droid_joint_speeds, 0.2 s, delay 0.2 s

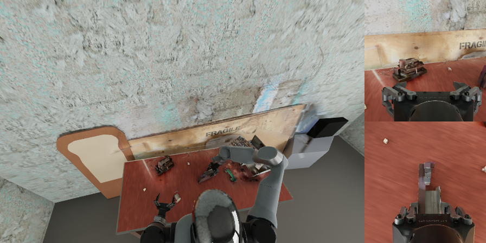R joints -143 -62 67 83 49 4 -42, 469 -119 52, -10 37 -92, 93 37 4, 48. L joints 137 -77 -37 -135 -11 -6 2, 295 219 139, 95 -15 -29, -16 -99 0, 102. Camera -94 80 1293, 69 0 -72, -3 -100 -3

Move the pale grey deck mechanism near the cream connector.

[0.22, 0.07, 0.02, 0.14, 0.06, -0.07, -0.12, 0.95, 0.00, 0.00, 0.00, 0.00, 0.00, 0.00, 0.00, 0.00]
